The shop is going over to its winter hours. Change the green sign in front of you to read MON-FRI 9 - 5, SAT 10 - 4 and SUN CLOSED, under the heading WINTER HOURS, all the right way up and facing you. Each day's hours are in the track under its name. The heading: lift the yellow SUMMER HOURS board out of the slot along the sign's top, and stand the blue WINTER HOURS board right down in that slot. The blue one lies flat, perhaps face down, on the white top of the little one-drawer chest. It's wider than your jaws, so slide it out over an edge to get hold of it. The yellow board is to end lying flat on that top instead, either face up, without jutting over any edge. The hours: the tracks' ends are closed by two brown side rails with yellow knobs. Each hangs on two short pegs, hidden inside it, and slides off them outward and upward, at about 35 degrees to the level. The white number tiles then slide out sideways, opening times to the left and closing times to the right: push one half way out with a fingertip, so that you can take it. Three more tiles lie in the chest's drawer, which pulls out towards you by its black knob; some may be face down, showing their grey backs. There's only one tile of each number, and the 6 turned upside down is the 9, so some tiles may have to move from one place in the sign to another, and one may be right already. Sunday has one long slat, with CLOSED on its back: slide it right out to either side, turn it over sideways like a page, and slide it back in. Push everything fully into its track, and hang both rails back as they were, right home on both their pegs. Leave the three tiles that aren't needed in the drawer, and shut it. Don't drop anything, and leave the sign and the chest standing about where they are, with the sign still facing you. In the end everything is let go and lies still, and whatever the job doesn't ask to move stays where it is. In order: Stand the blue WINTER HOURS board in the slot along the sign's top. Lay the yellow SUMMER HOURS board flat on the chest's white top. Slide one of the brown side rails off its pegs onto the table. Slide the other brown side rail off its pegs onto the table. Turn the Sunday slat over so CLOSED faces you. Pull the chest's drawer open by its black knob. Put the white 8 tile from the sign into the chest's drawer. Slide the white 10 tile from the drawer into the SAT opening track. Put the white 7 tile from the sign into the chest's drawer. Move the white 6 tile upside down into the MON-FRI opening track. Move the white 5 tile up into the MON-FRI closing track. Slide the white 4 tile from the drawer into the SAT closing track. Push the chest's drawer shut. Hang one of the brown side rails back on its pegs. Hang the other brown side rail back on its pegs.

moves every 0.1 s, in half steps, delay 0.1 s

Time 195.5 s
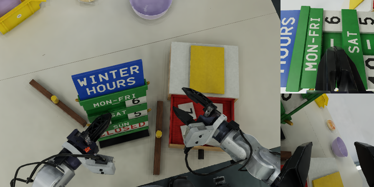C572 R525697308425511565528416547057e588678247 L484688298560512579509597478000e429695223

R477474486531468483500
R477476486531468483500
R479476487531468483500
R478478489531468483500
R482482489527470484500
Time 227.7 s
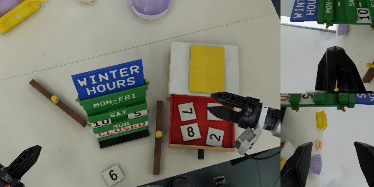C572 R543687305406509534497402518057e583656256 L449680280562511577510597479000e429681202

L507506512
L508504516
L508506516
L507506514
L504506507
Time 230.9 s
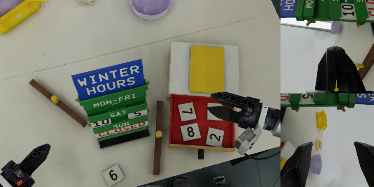C572 R543687305406509534497402518057e583656256 L450691281562513577509597476000e430686203

L484432457
L484434463506502499500
L491454479506502499500
L494472490
L499488498
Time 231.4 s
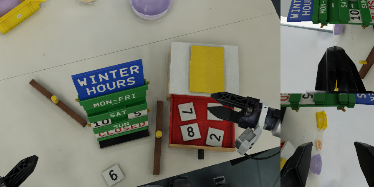C572 R543687305406509534497402518057e583656256 L447681274563512577509597477000e431680199

L498494500
L498496500
L498496500
hold
hold
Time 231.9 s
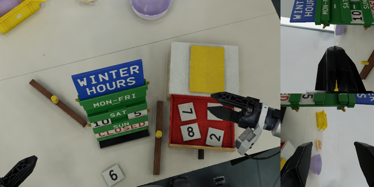C572 R543687305406509534497402518057e583656256 L447680274563512577509597478000e431680199

hold
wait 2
L506508501501504504514
L514516501502510511507
L531536501503520521507
L541552500503528530500
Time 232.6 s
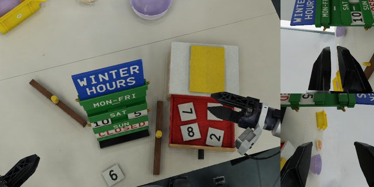C572 R543687305406509534497402518057e583656256 L449681274566513574503598480007e430681201

L548562499502532533509
L548566497500534535508
L548568497500534535511
L548568497502534535508
L546566497502534535511
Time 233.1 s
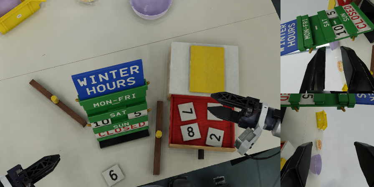C572 R543687305406509534497402518057e583656256 L459692275577528557474596488023e428685209

L547566495502534535508
L545564492500534535511
L543562492501536537508
L539558491501536537509
L537558492501536537506
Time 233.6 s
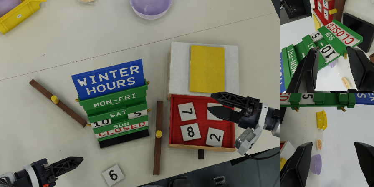C572 R543687305406509534497402518057e583656256 L468703275580546539449586502039e427689219

L535556492501536537508
L533554492503536538505
L530552489503536538507
L528550488503536538505
L525548490503536538508
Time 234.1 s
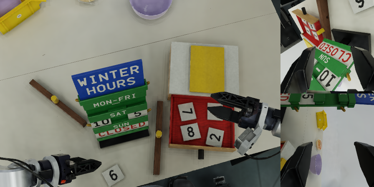C572 R543687305406509534497402518057e583656256 L475712274573565522431570520050e427689229

L523546489504536536506
L519544488504536536508
L517542490503536538505e505478547
L515540489505536538505e507472549
L513540489505534538500
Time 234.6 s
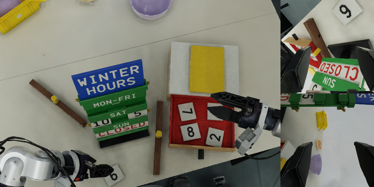C572 R543687305406509534497402518057e583656256 L479719273557581508424550541061e429687240

L511538488504534536500
L511534490505534538500
L506530491505536538500
L505528487505536538500
L503526486504536536500
